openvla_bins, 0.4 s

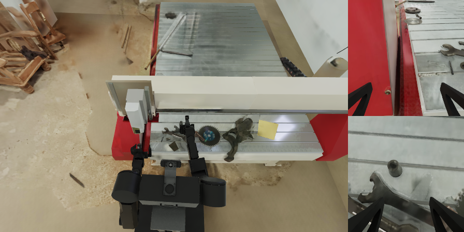R 94 89 1470, -8 -13 99, 100 -7 7, 65. L -231 221 1374, 5 -59 81, 100 6 -2, 99. Camera 1351, 1 -55 -83

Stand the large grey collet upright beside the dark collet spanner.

117 119 135 117 127 125 169 128 128 128 128 128 128 253
